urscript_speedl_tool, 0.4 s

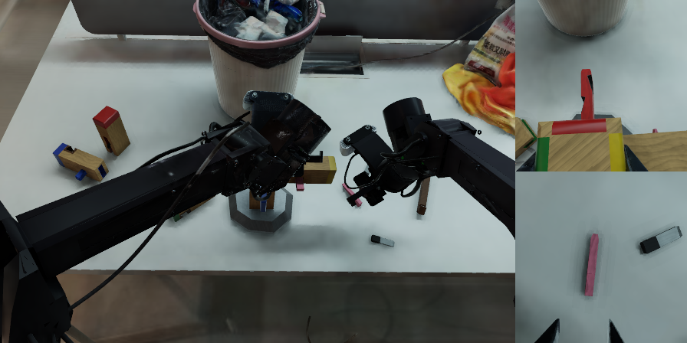R 229 637 419, -13 95 30, 85 -5 53, 29. L 21 530 420, 0 70 71, 100 1 0, 48. Camera 716, 2 81 58, 100 -2 0

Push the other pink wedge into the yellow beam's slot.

speedl(in_tool([0.002, 0.011, 0.007, 0.07, -0.12, 0.13]), a=5) # right
rq_move(173) # right
speedl(in_tool([0.001, 0.002, 0.001, -0.09, 0.00, 0.10]), a=5) # left
rq_move(156) # left
